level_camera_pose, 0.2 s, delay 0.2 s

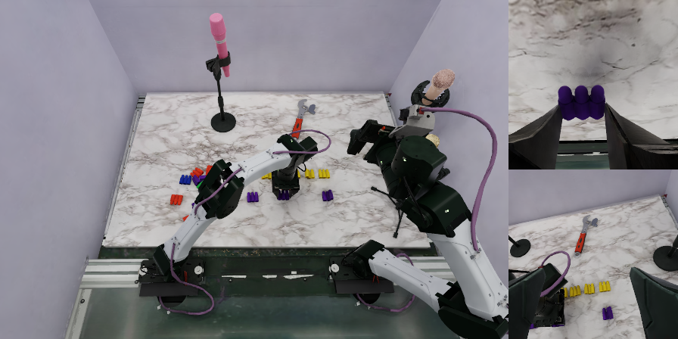R 291 544 420, 3 15 99, 98 18 -6, 87. L 108 903 428, -1 100 5, 100 1 1, 40. Camera 947, 0 86 51, 100 0 0
R573636355503515599598518494087 L527726357499600505600501501040

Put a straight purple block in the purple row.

L528730359499600508600500503025
